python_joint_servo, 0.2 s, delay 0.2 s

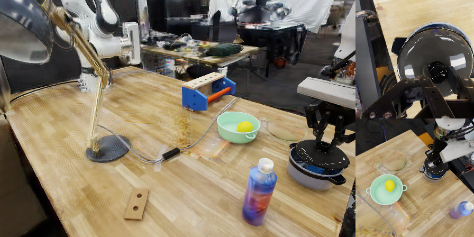R joints 11 -6 -3 -170 0 164 102, 314 45 112, -1 0 -100, 100 -8 -1, 29. Camera 217 588 428, 70 -52 -49, -61 -79 -2
arm.servo_j([0.194, -0.099, -0.053, -2.972, -0.005, 2.861, 1.774])
arm.gripper.move(0.029)

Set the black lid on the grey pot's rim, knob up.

arm.servo_j([0.200, -0.057, -0.047, -2.955, -0.010, 2.892, 1.810])
arm.gripper.move(0.000)
